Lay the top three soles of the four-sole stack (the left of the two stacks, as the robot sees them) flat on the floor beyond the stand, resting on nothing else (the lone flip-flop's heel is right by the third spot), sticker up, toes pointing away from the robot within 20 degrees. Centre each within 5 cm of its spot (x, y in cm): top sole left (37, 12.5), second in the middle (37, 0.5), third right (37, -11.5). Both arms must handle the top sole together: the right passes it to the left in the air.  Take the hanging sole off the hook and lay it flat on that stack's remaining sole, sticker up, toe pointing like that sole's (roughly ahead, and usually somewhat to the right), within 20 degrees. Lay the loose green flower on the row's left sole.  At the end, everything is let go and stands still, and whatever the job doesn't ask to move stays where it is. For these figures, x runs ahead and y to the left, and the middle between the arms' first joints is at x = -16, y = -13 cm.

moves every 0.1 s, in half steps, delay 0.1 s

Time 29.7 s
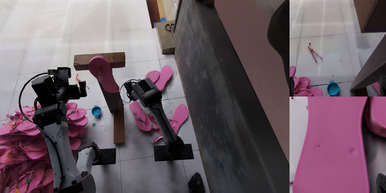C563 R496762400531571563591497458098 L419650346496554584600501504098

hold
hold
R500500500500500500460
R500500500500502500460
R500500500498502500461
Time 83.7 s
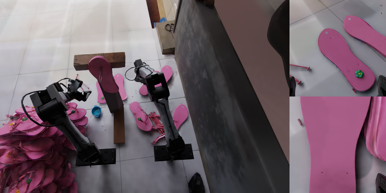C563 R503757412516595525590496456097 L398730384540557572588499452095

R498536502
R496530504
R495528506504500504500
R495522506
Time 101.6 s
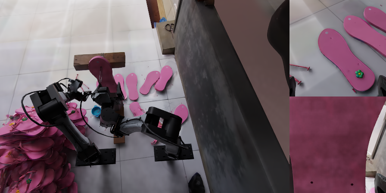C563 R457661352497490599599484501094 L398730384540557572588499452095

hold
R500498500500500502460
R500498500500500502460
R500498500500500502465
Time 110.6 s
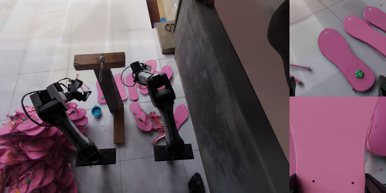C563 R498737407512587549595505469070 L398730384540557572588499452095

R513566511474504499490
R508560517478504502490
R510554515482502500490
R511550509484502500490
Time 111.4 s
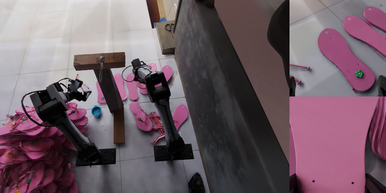C563 R498748412512592536594501466071 L398730384540557572588499452095

R511540507490502499490
R511540507492502499490
R512536503492500499490
R512530499492500499490
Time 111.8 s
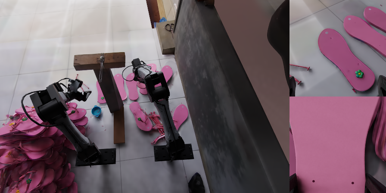C563 R498751414512593534594501466071 L398730384540557572588499452095

R512526501494500499490
R512524501
R510524501
R510524501
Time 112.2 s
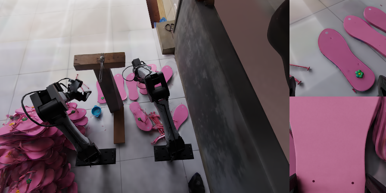C563 R498751414512593534594501466071 L398730384540557572588499452095

R510522499
R508514499
R502506498
hold
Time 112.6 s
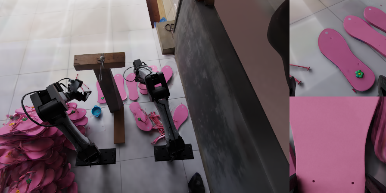C563 R500754414512594531594499465071 L398730384540557572588499452095

R498496502
R498498502
R498498502
R498498502
hold
R498512500502504500490
R498526498504506498490
R498538496504506498490
R505548494504508498490
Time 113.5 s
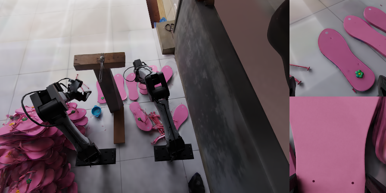C563 R500755414512594532594500465071 L398730384540557572588499452095

R509552491502508496490
R509550491500508496490
R509540493500508496490
R509532493502508496490
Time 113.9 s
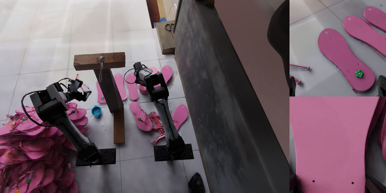C563 R500762413512594532593500463071 L398730384540557572588499452095

R509524495502508496490
R508520497504508496490
R511526493502508496490
R513530489500510496490
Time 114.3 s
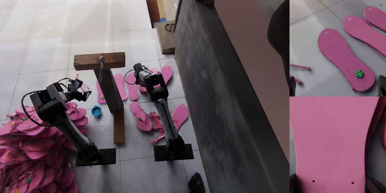C563 R500763414513594533592501461071 L398730384540557572588499452095

R513530487498510496490
R513524487498508496490
R513518489500506496490
R511512491500506496490
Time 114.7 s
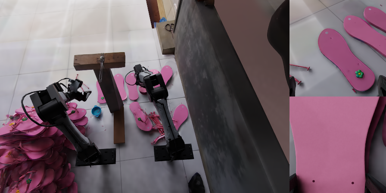C563 R500766413513594532591501460071 L398730384540557572588499452095

R509512491500504496490
R509510491500504496490
R509510491500504496490
R509508493500504496490
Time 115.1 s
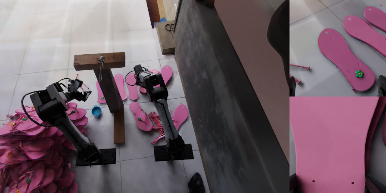C563 R501766413513593533591501459070 L398730384540557572588499452095

R507504493
R507502495
R505502494
R502500496
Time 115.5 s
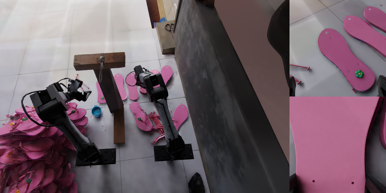C563 R502767413515593533591500458070 L398730384540557572588499452095

R500500496
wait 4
R500500498498500500528
R500500498498500500528
R500498500500500500523
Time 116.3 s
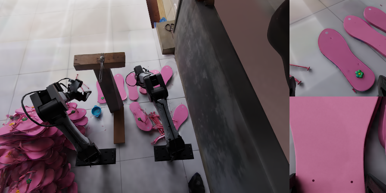C563 R502767412516593532590500457086 L398730384540557572588499452095

R495498506
R495496508
R495498508
R495480508
R495464508
R495448506
R495430506
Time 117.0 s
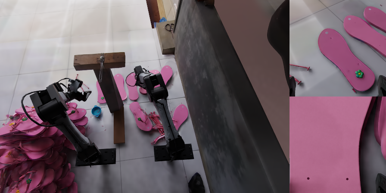C563 R503767411517594531590498457097 L398730384540557572588499452095

R498410502508498499500
R500398502512498499500
R507382489525498493500
R510374481536498488500
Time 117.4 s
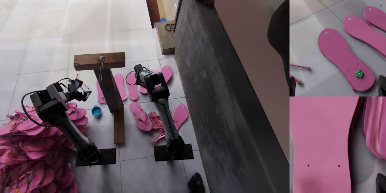C563 R504758408518593532590497457097 L398730384540557572588499452095

R513364473544498485500
R512352485554498484500
R510364501554498486500
R511380509548500487500
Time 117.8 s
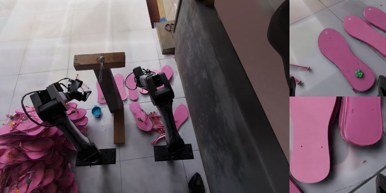C563 R507744399525586544590495458097 L398730384540557572588499452095

R504416521535500492500
R502446518523500496500
R498464518516498498500
R497470512512498499500
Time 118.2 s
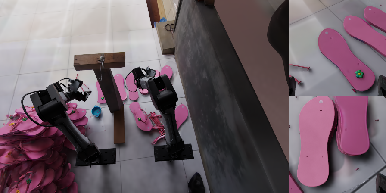C563 R509735400529578556590497457097 L398730384540557572588499452095

R495470512510498501500
R495470512510498501500
R495470512508498501500
R495478508506498501500
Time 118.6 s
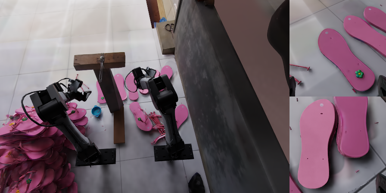C563 R509733401529576558590498457097 L398730384540557572588499452095

R496488504
hold
hold
hold
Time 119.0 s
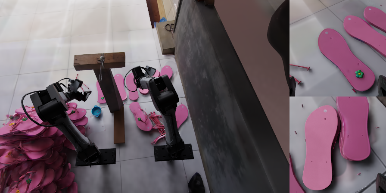C563 R508731402529575560591499458097 L398730384540557572588499452095

hold
hold
hold
hold
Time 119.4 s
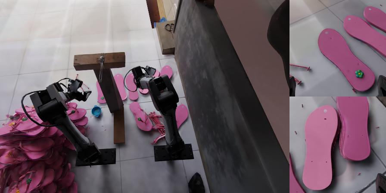C563 R508731402529575560591499458097 L398730384540557572588499452095

hold
hold
hold
hold
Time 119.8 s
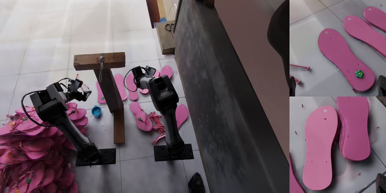C563 R508731402529575560591499458097 L398730384540557572588499452095

hold
hold
hold
hold
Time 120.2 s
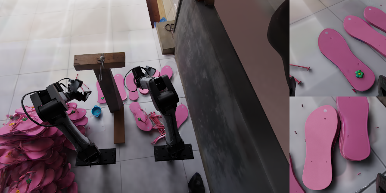C563 R508731402529575559591499458097 L398730384540557572588499452095

done
